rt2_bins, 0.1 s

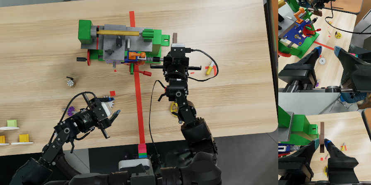R 407 -145 208, 72 -10 -69, -12 -99 2, 14. L 242 77 234, 36 -75 -55, -92 -39 -7, 37. Camera 175 0 1470, 8 -1 -100, -9 -100 0

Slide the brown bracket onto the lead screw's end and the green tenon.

0 128 128 128 128 128 128 255 128 128 128 128 128 128 153
